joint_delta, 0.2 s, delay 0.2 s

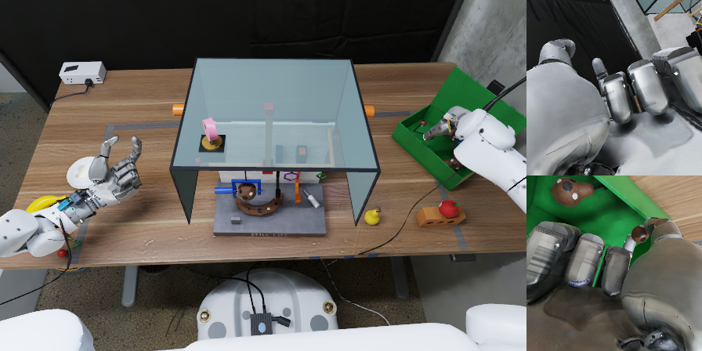R joints -34 -69 -30 -105 4 -61 17, 581 -481 109, 3 18 -98, -51 85 14, 18, tips -59 -151 228, -58 -177 228, -28 -145 132, -7 -147 129, 13 -153 122. L joints -6 74 112 -72 -139 27 -64, 525 322 240, 30 -47 83, 24 -81 -54, 30, tips -67 148 218, -68 187 219, -33 152 123, -12 153 120, 8 160 113. Camera 33 31 868, 51 -3 -86, -7 -100 0

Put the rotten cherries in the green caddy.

R664577337634367494554482i500500500 L500500500500500500500501t500500500r500500500
